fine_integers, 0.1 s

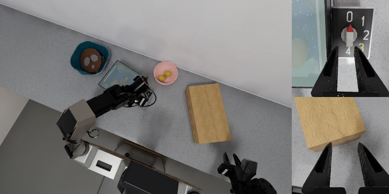R 259 -342 215, 75 14 -64, 18 -98 0, 39. L 370 149 165, 38 -7 -92, -20 -98 0, 24. Camera 204 38 907, 22 9 -97, 38 -92 0
25898,-34173,21473,-27696,-2498,-12883,3918,37029,14863,16471,30309,-3027,6132,2387

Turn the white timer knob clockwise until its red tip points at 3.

25896,-34175,21456,-27703,-2486,-12858,4050,37305,14292,15808,30326,-2996,6040,2370
